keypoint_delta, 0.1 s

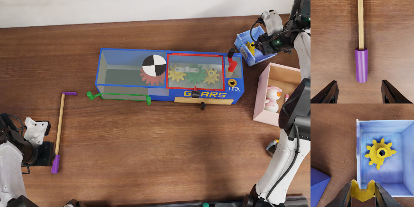R 356 762 525, -22 87 45, 92 3 39, 25. L -350 796 145, 0 99 11, 100 0 2, 45. Camera 885, -1 93 37, 100 1 0

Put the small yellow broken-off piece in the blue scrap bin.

R514507507514497513492495502 L500500500504500500495500500
